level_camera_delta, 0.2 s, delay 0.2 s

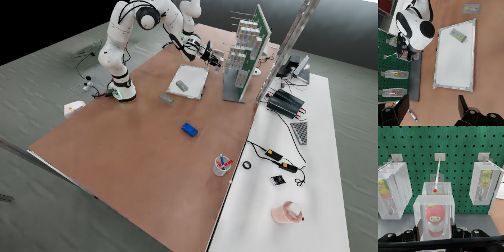R 292 672 1161, 90 42 -13, -13 -3 -99, 45. L -138 378 1471, 46 76 -46, -81 57 13, 75. Camera 876, 4 80 60, 100 -6 0

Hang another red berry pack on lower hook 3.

R552505491499502476460 L500500500500500500501
